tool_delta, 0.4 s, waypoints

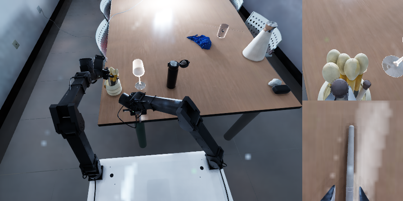R -88 830 499, -1 91 41, 100 -2 7, 24. L -277 685 690, 29 58 76, 94 -1 -35, 10. Camera 881, -1 82 57, 100 2 0

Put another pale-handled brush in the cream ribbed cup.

R501500527500500501501 L461501522500501500490
